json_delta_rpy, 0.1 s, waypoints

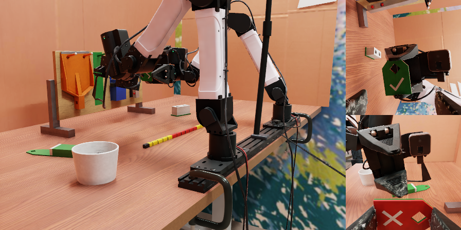R 385 17 191, 1 100 2, 100 -1 -3, 50. L 375 89 206, 39 -92 -10, -11 -15 98, 59. Camera -320 965 277, 53 -83 -19, -84 -54 0

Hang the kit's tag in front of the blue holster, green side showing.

{"right": {"position": {"x": -3.3, "y": 4.7, "z": -3.3}, "rotation": {"roll": 0.1, "pitch": 0.3, "yaw": 1.2}, "grip": 0.40}, "left": {"position": {"x": -16.6, "y": 4.8, "z": -18.9}, "rotation": {"roll": -9.7, "pitch": 12.6, "yaw": -7.7}, "grip": 0.59}}
